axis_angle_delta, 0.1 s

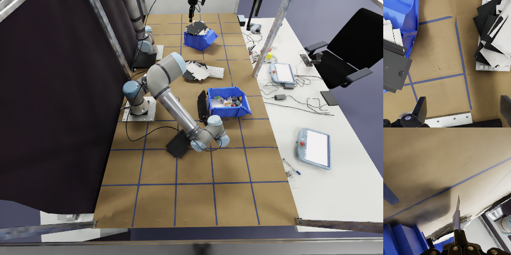R 508 -498 67, -31 85 -43, -88 -8 47, 1. L 431 261 369, -9 3 -100, -17 -99 -2, 87. Camera 421 -1131 1018, 0 49 -87, 100 -1 -1

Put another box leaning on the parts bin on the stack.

right position: -0.6 -0.1 2.0; rotation: -0.40 -0.91 0.07 0.1; gripper: 0.0
